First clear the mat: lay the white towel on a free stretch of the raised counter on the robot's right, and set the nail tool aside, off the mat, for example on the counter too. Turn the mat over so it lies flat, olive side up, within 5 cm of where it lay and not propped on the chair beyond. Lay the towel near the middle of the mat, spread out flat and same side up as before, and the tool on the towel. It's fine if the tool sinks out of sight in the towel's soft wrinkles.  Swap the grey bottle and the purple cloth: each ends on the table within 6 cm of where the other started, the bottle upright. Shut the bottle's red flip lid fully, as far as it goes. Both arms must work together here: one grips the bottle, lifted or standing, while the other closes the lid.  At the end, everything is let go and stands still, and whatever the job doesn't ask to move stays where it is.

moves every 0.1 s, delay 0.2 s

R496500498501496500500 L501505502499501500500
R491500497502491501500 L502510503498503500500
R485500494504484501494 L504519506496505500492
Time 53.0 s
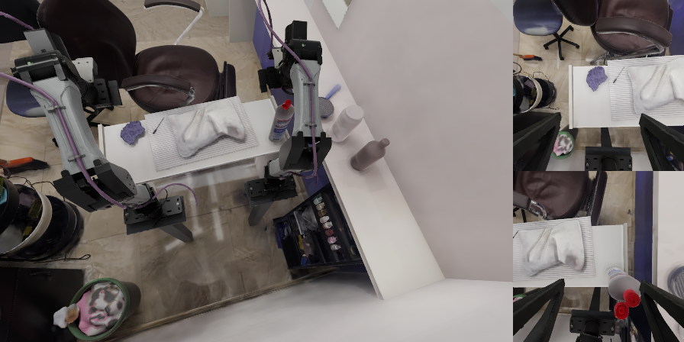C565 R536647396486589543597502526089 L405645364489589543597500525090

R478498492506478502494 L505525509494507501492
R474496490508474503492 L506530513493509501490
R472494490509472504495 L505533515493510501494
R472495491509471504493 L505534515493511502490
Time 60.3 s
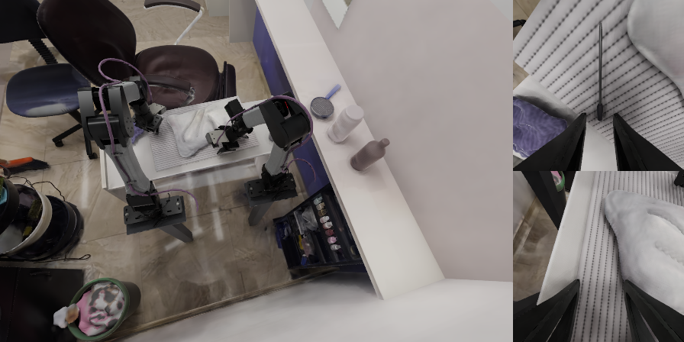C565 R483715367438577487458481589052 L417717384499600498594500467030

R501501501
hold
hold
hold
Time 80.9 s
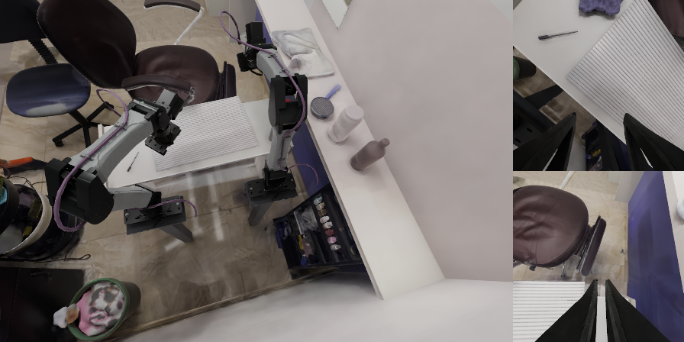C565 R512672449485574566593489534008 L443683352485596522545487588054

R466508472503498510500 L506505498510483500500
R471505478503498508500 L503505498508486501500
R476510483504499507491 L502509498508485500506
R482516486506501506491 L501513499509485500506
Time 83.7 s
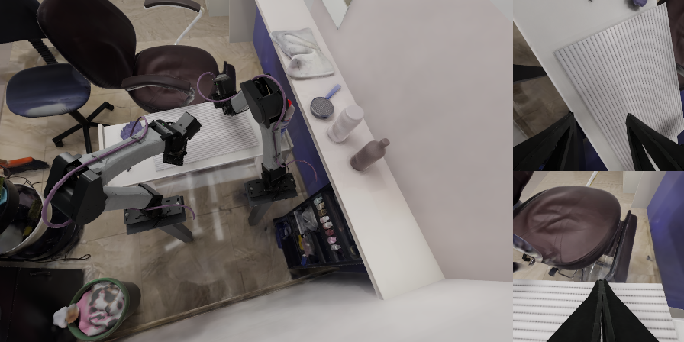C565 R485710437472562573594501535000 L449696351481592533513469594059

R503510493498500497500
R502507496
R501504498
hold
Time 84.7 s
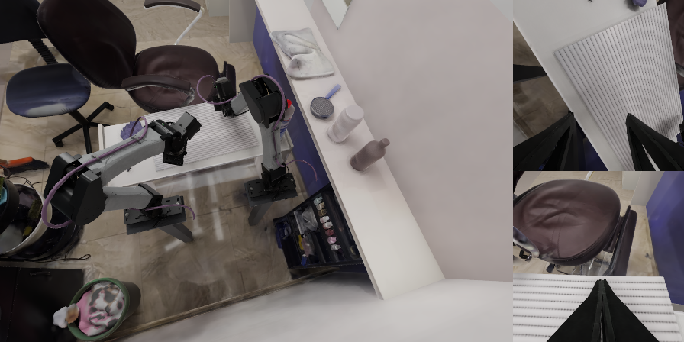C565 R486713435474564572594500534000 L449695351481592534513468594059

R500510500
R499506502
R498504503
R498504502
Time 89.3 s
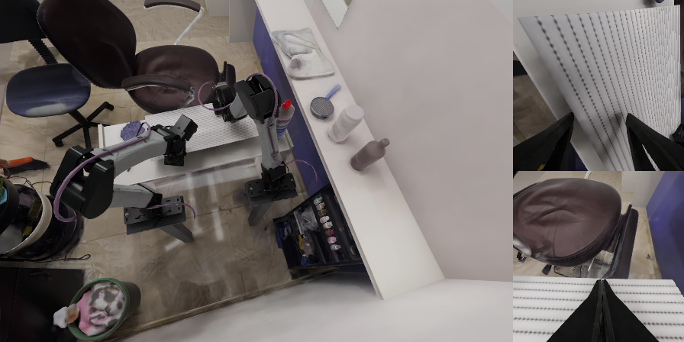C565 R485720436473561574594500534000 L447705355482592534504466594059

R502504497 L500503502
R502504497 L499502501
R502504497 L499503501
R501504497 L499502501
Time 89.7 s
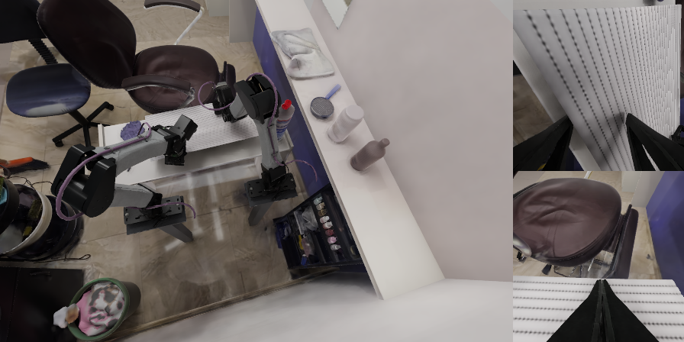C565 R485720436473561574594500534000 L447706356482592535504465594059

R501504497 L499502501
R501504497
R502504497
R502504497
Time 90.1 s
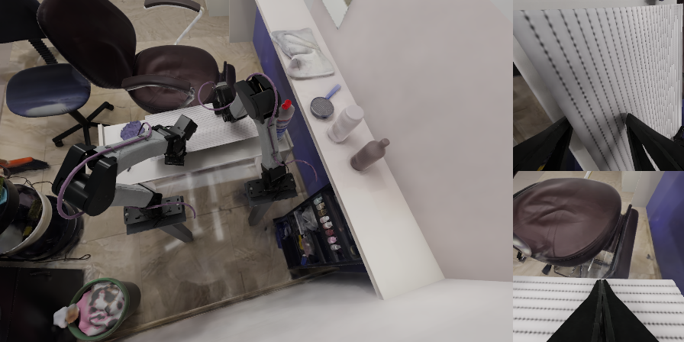C565 R485720436473561574594500534000 L447706356482592534504466594059

R502504497
R501504497
R501504497
R501504497 L500498499500499499483
R502504497 L500497499500498499483
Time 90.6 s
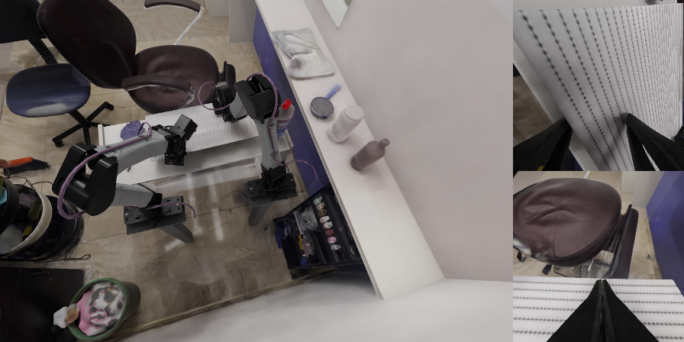C565 R485720436473561574594500534000 L447706356482592534504466594059

R502491497 L500496499500498499478
R502479497 L501496498499499500483
R502465497 L501497497498501500486
R499451499 L502502494495503500490
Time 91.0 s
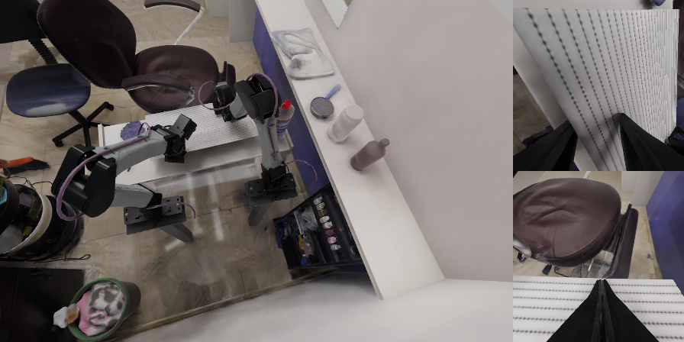C565 R485720436474562574594500533000 L446705357481591537501463593043

R496440504504499501500 L503505491494504500492
R493429511508499503500 L503506490493505501493
R488418518512499506500 L503506489493505501494
R484421525516499508500 L502506488492505501504
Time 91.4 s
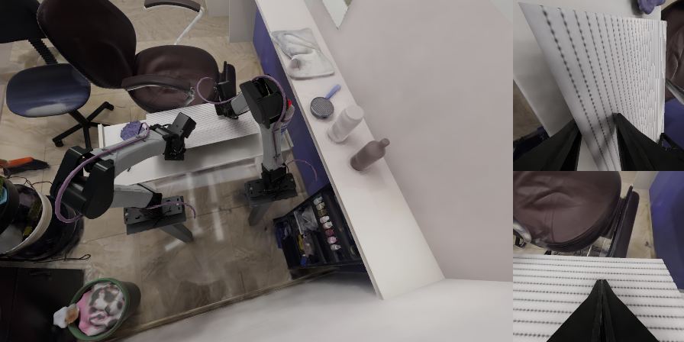C565 R488718430478572565594499534000 L446703359480590540498459591037

R481425531520500511500 L501506488492504501500
R480433534521500512500 L501506488492504501500
R479437534522500512500 L501506488493504501500
R478435536523500513500 L500506487493504501500
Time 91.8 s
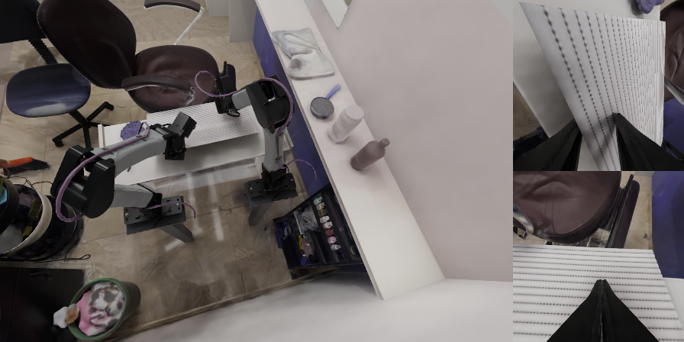C565 R491713426481579559594497534000 L446703359480590540498459591036

R477433538524500513500 L500506488493504501500
R478436537524500513500 L500506488493504501500
R481433532521500511500 L500506488493504501500
R486428524516500508500 L498493492494502500490
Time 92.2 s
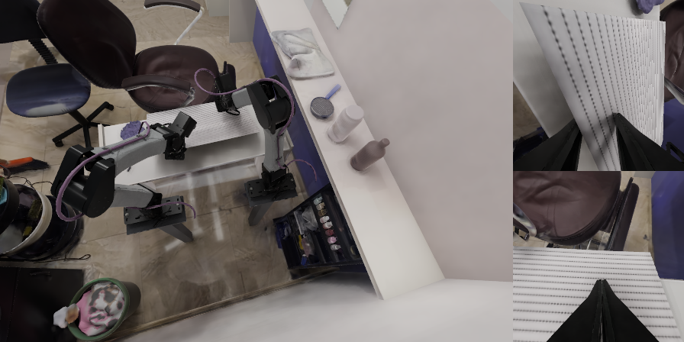C565 R490709427480577560594498534000 L446703359480590540498459591036

R491423517511500505500 L497481497495500499490
R494420511507501503500 L493464505496497498490
R497424506503501502500 L490453511497494497476
R499433503500502500500 L486448520499490497475
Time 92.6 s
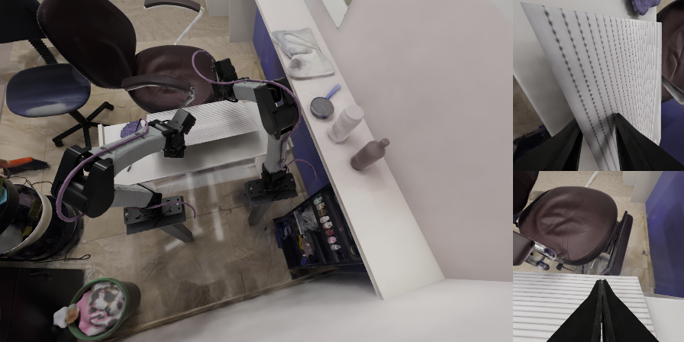C565 R486688433475568569594500535000 L446699360481591538498461592034

R501441500497502498500 L483448526501488498479
R501454499496502498500 L481456529500487498483
R501464499497502498500 L479459532500486498486
R501485500498502499500 L479465532501487500483
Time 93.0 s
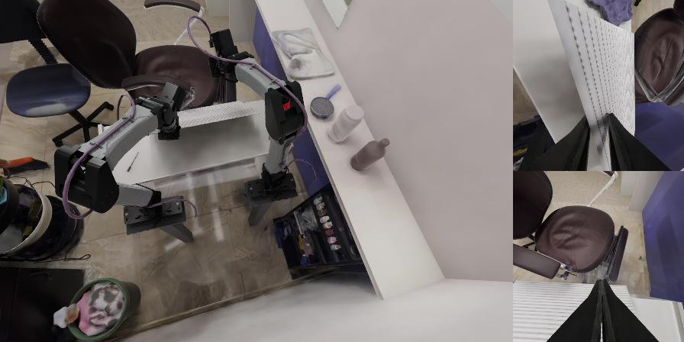C565 R485663435474567570594500535000 L444682369484592537489462592018

R499499502 L480472529502489501486
R498506505 L482479523502491502489
R496502508502502502500 L483483519502492503490
R494499511504502503500 L485485515503493503491
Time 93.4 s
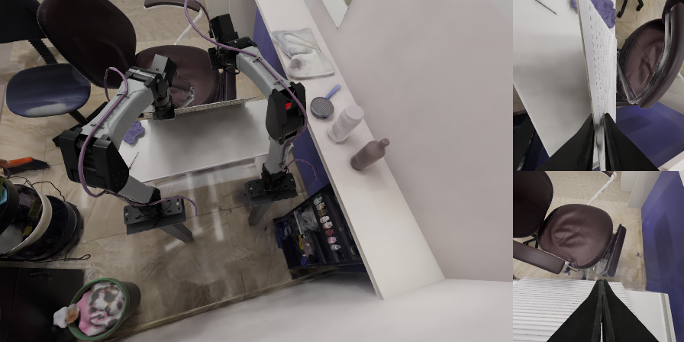C565 R486656433477571566594499535000 L441673379486593534479464591009

R493498512504502503500 L485487514504494504492
R493498512505502503500 L485488513504494504493
R493498511504501503500 L485487513504494504493
R494498510504501502500 L486487513504494504493
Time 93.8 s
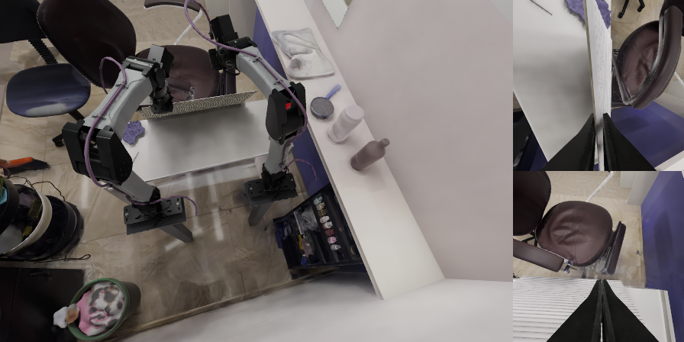C565 R487657432477572566594499534000 L440670383486594532477465591007

R496498507503501502500 L486487512504494504494
R498498504 L486487512505494504494
R499498502 L486487512505494504494
R500500500 L487488510505494504495
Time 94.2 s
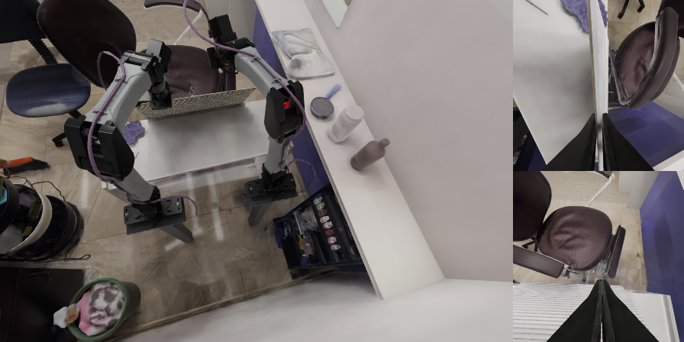C565 R485657435477569568595500532000 L439669386486594532476466591006

L487489508505494504495
R501502499 L488490506505495505495
R501502499 L488491505505495505495
R501502498 L488491505505495505495
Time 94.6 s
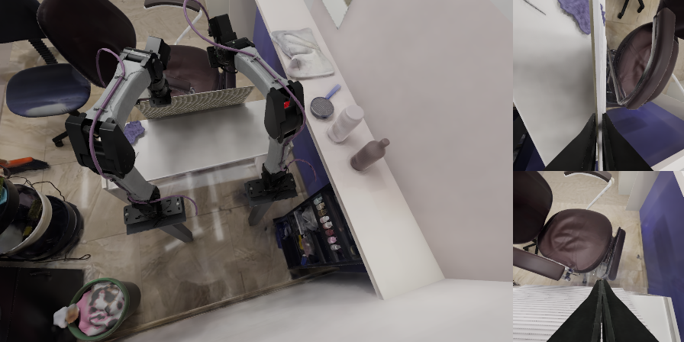C565 R485656435476568569595500532000 L438668387486594532476466591005

R501502499 L488491505505495505495
R501502499 L488491505505495505495
R501502499 L488491505504495504495
R501502499 L490491505504495504495
L492492504504496503496
L493495502503496503496
L494497502502497502496
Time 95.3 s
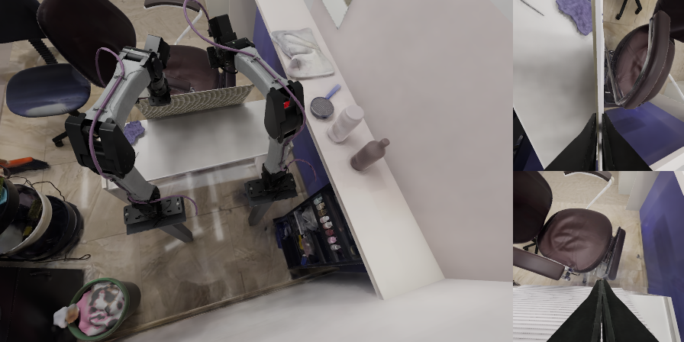C565 R485656435477568569595500532000 L438667388485593533475464590004

L494497502502497502496
L495497502502497502496
L495497502502497502496
L496497502502498502496
L498498502
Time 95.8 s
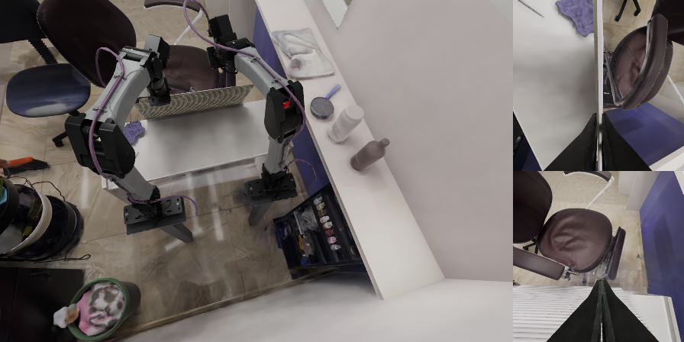C565 R485656435477568569595500532000 L437667388484593533475463590004

L499498502
L500498502
L501499502
L501499502
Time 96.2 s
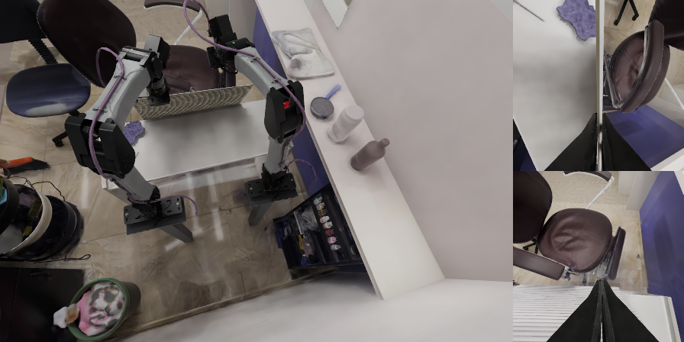C565 R485656435477568569595500532000 L436666388482592533474463589004

L501499502
L501499502
L501499502
L501499502
L502499502
L502499502
R513498503500504500514 L504487495504503499497
R527498506500508501507 L507475489507506499497
R539497508500512501508 L509465483510509500497
R548493510500516502500 L511462482511511500497
R548486509502517503500 L515465484511512499497
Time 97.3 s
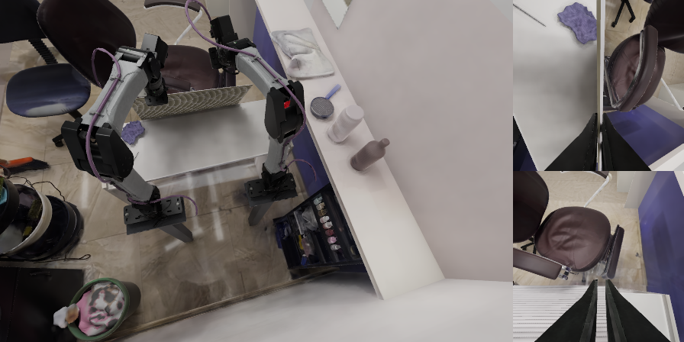C565 R489658436479570568596500529008 L435662386480591537475459588003

R533484505503512502500 L514479493507510498497
R533486504503512502508 L514480494507511498497
R537488506502514502508 L513475497510510498497
R544490507501516502505 L514466494514512498497
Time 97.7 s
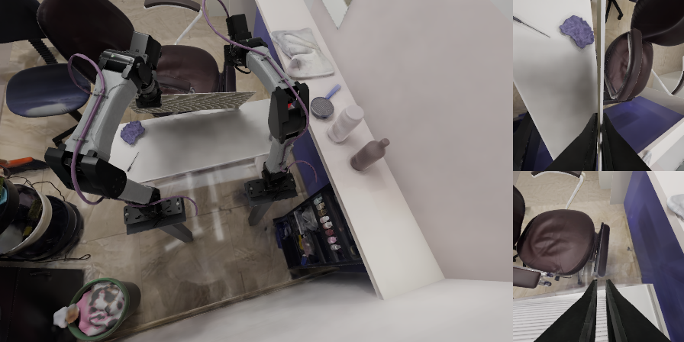C565 R502658439489570570599501515011 L435652377481588544486454587004

R536489506502513502500 L513469499514509497497
R535487505502513502508 L510467500514509499497
R537486506503514502507 L509466502514511501497
R543484508503516502500 L508461501515513502497
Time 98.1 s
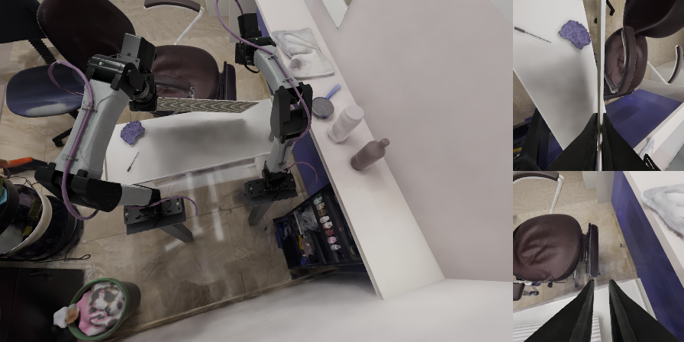C565 R513658442497571570600502502017 L436646371483586549495450586004

R535483507503513502500 L507463505515510500497
R535482508504514502508 L505460507516509502497
R536482509504514502508 L504461509515510504497
R542483511503516502505 L503460509515512506497
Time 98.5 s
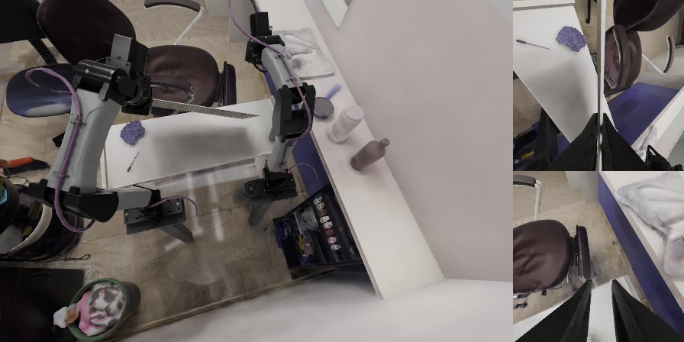C565 R526658443506572569599503488025 L436639365485582555508446584004

R534486510503513501500 L503464511514509504497
R534489511502514501507 L502463512514509505497
R536495511501514501507 L500463513514509506497
R542494513500516501505 L499460514514510508497
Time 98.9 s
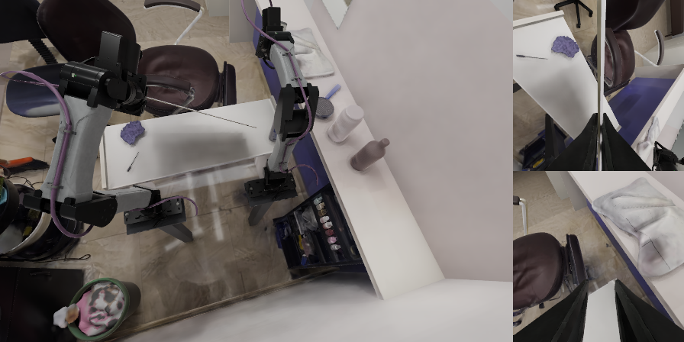C565 R537654445514570570597505476031 L435634363485579559521444580004

R535494510501513500500 L501465515514508505497
R535493509501514500507 L499463515514508506497
R536494508501515501506 L497463516513508508497
R542494511502517501500 L496459516514509509497
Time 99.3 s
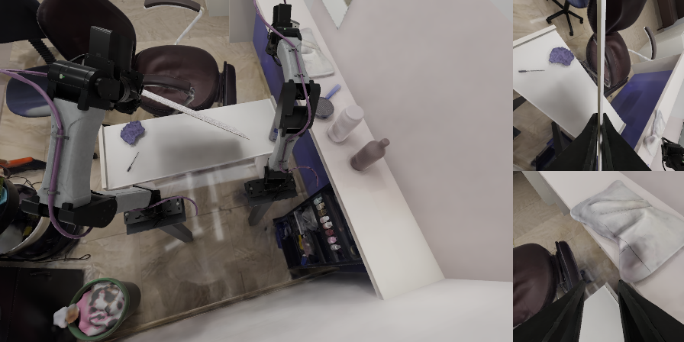C565 R548654448522571567593506463038 L434628362484576563534444575004

R549497509502519501505 L495456517514510511497
R550499507501521501505 L495456518513511513497
R542499506501518501500 L497459518513510512497
R541500505502520502500 L497458517513511513497
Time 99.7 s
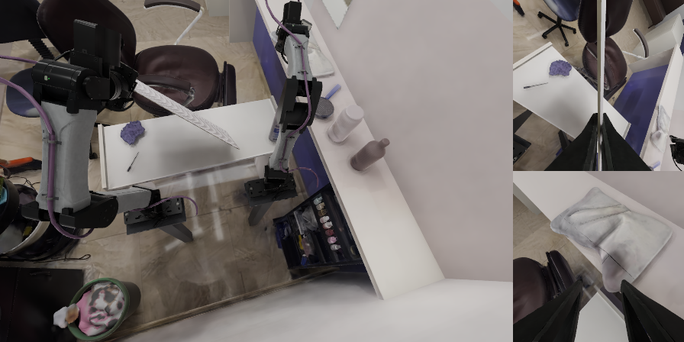C565 R559653450531571564586508450045 L431621361482572567547446570004

R543502503503521502500 L497456515514512515497
R536502502503518501500 L498459516514510512497
R538504501503520501500 L500457514514511513497
R540505500504523502500 L501455513515513515497
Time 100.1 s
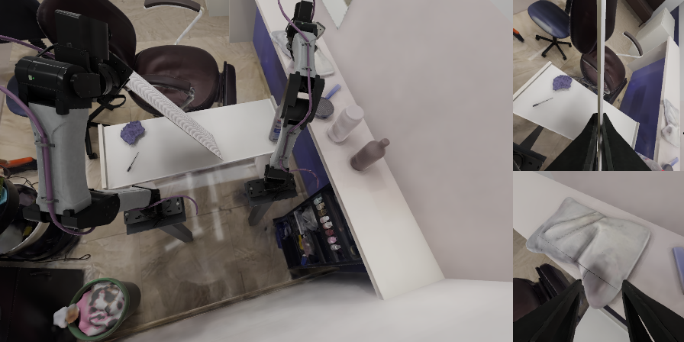C565 R572655451540571557575510435047 L428614361480567572563453562004

R545506500505526502500 L503451512516515517497
R548508498505528502500 L505450511516516518497
R550509496504528502500 L508451512517517519497
R549509496504528502500 L511453512516518519497
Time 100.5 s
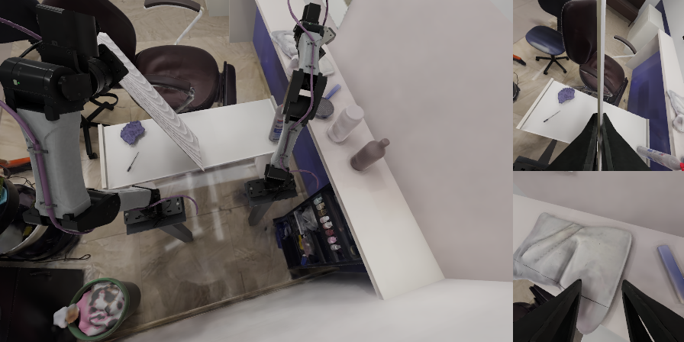C565 R586658451550571549558514420047 L427606359479560577580465549004

R541507496504525501500 L514459515515518519497
R534506495503521500500 L518459518516519519497
R521503495502514500500 L520462521516518519497
R512500496501509499500 L521464523516518519497
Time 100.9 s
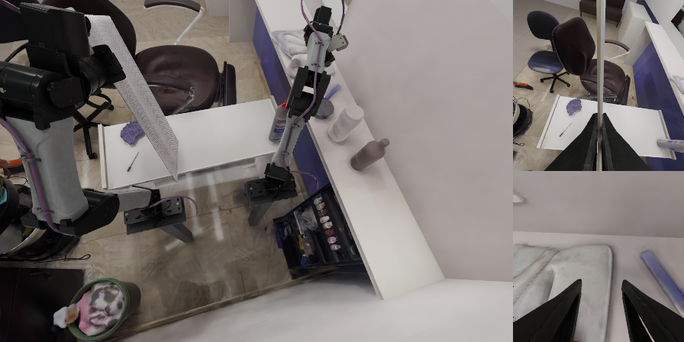C565 R600661450559571537535518408047 L429601358482555581593484532004

R506498498500505499500 L523469526515517518497
R504497499500504498500 L524473529513516518497
R504498500500503498500 L527478531512516518497
R504499500500503498500 L528480532512515518497
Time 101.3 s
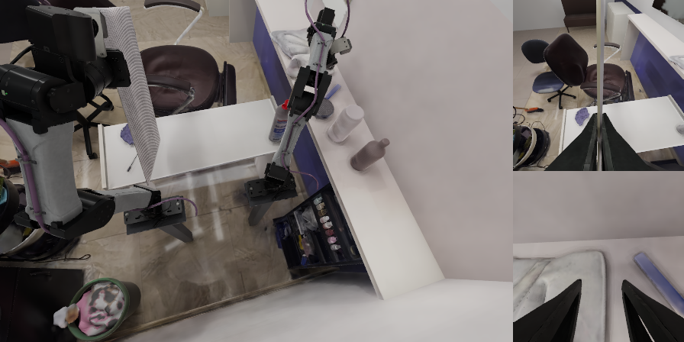C565 R603662449561572533528520406047 L433600359486551585599503515004

R503500500 L530486532511514518497
R502500501 L532489532510514518497
L534493531509513517497
L536495531509513516497
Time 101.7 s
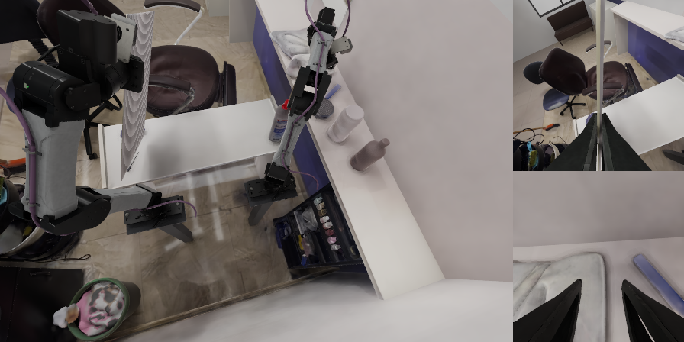C565 R604662449563571532526520405047 L440603363490551585595530493004

L538500529508512515497
L540503528507512513497
L532495525508508507497
L534496524507507505497
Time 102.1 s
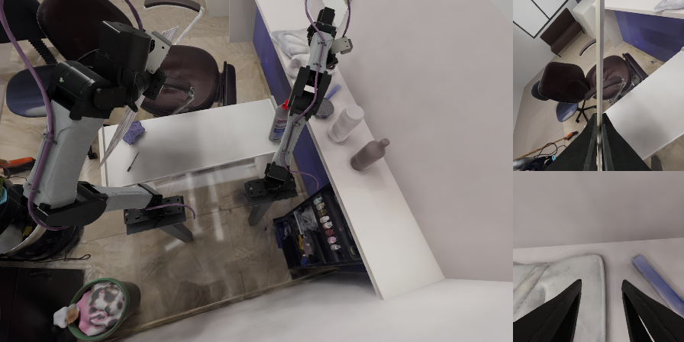C565 R604662449564571531525519405047 L448610366491553584584549477004

L537499522506508505497
L537500521506507504497
L537503521505507503497
L534501521505506501497
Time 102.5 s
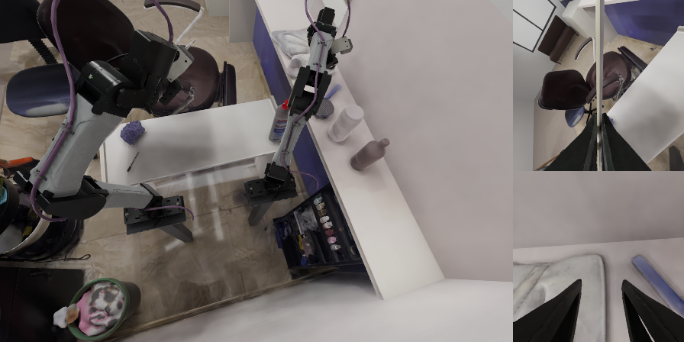C565 R604662449564571531525519405047 L455616368492556582571561466004

L534500520505505500497
L532498519505504499497
L529496518506503497497
L525494516507502495497
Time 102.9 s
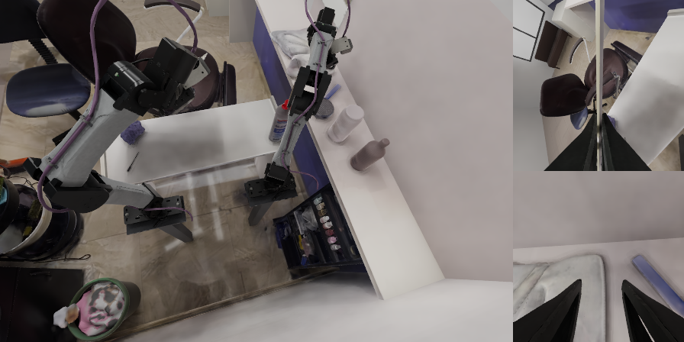C565 R604662449564571531525519405047 L463623370492560579559567455004

L523493515507502495497
L523493516507501494497
L524493517507501494497
L524494517506501494497
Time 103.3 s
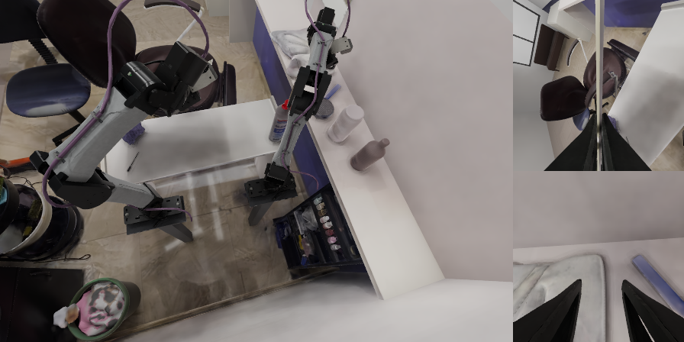C565 R604662449564571531525519405047 L466625371492562578554569452004

L524493516506501494497
L523492515507501493497
L521490514508500492497
L518488514508500492497
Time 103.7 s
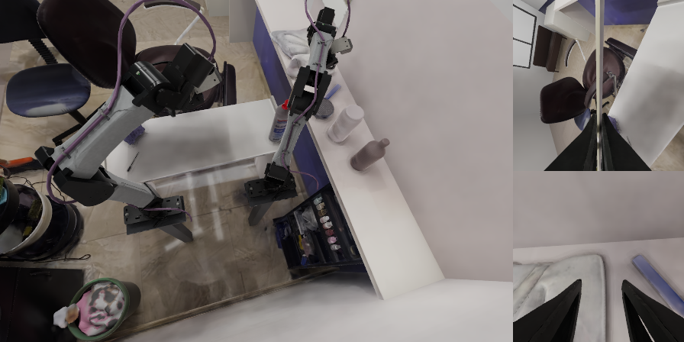C565 R604662449564571531525519405047 L468627371491563577551570449004

L517487514508499491497
L516488514508499491497
L516487514508499491497
L516487514508499491497
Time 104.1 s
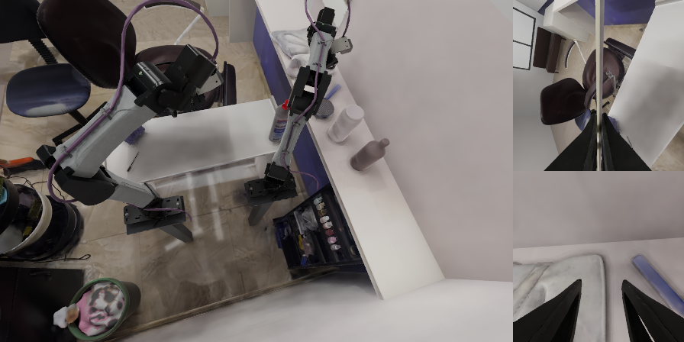C565 R604662449564571531525519405047 L469628371492563577549570448004

L516488514508499491497
L514488512507499492497
L510488509506499492497
L507490506505499494497
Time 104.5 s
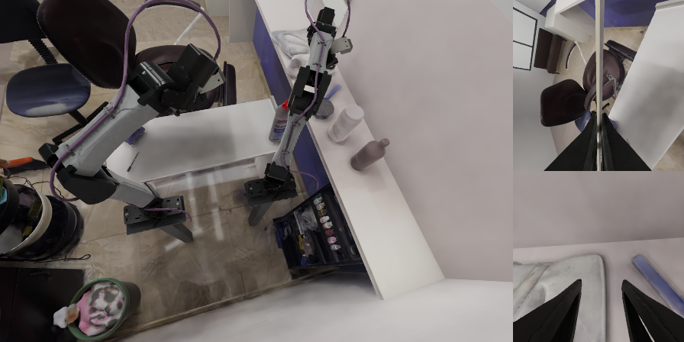C565 R604662449564571531525519405047 L471628373493562578550570449004

L504491504504499495497
L502493502503499497497
L501496501
L500497500
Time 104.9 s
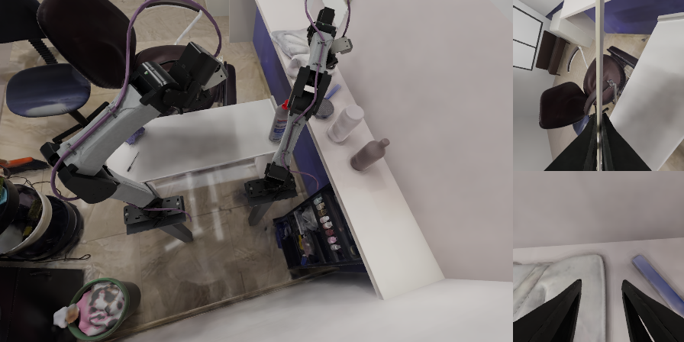C565 R604662449564571531525519405047 L473626375495559581554570453004

L499498499
hold
hold
hold
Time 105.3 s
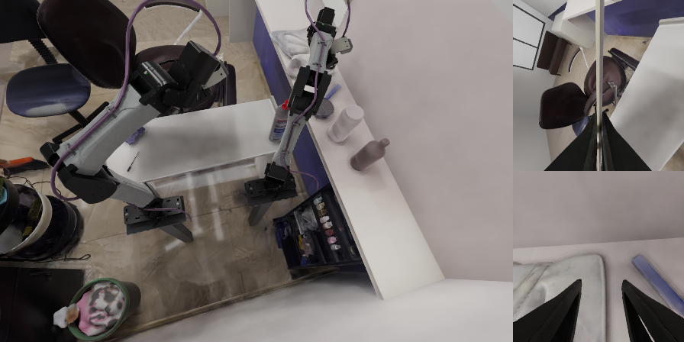C565 R604662449564571531525519405047 L474625375495558581555569454004

hold
L507510500497503504497
L515519501494505508497
L522531504491508512497
L526540506489509515497
L523540505489509515497
L523541506488509514497
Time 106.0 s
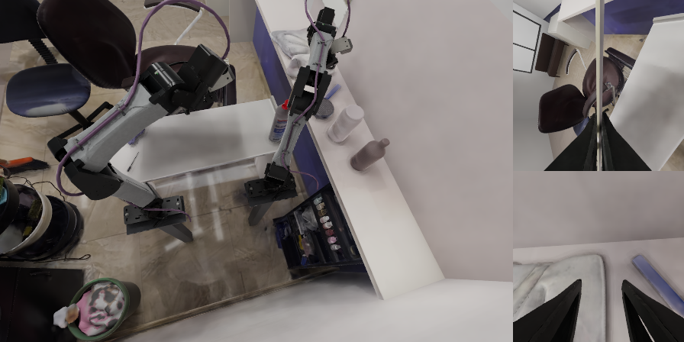C565 R604662449564571531525519405047 L478629376495561579550570449004

L522543507487509514497
L516534504489508511497
L516534506489507509497
L515534508488507508497
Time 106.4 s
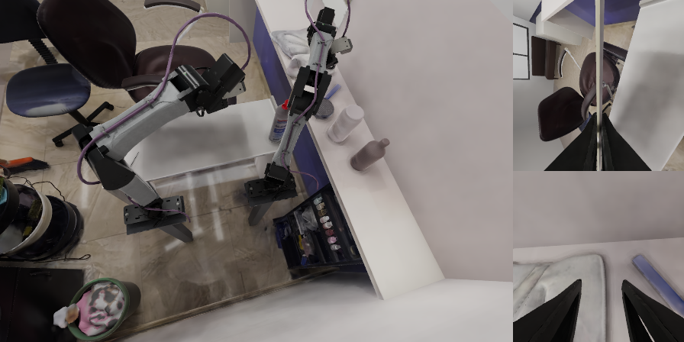C565 R604662449563571531525519405047 L485639379492566575538571441004

L517539514487506508497
L517545517486506507497
L514546521486504506497
L511543522487503504497
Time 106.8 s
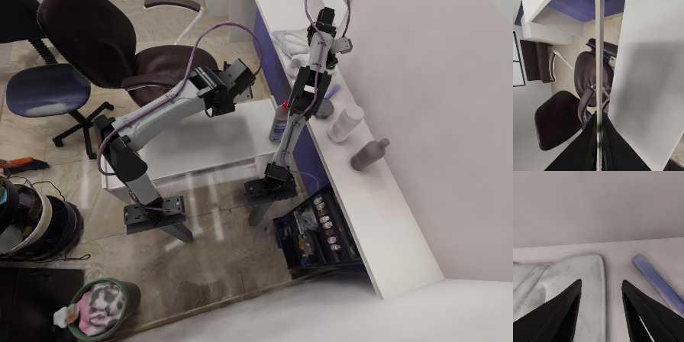C565 R604662449563571531526519405047 L491650382489572568528568432004

L511540524488503502497
L510541523489502501497
L510542508495502502497
L511543493502502503497
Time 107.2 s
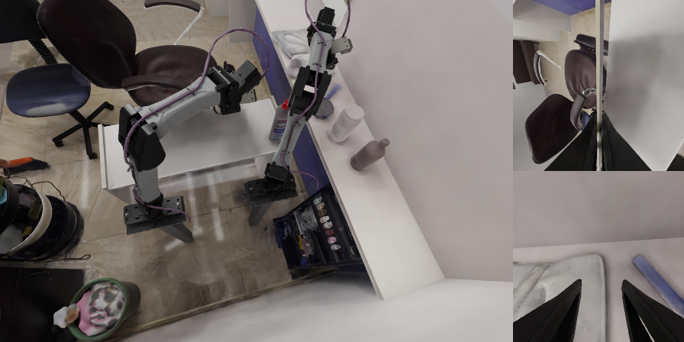C565 R604662449563571531526519405047 L494661389486578561525563426004

L510542478508502505497
L509536470513501506497
L508529469515501504497
L506530470514501504497
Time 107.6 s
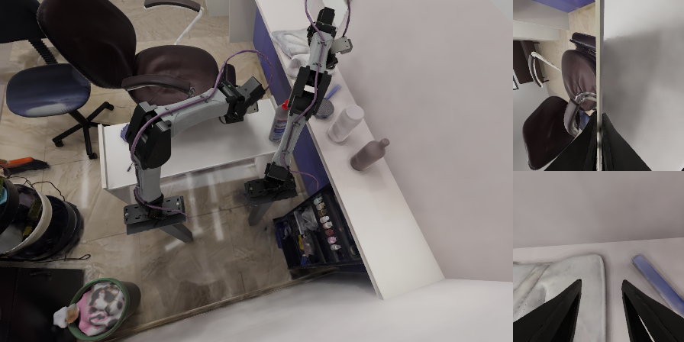C565 R604662449563571531526519405047 L497676390482575564521566428004

L504523478509501502497
L504522481507501502497
L503522482506501502497
L502524482506501502497
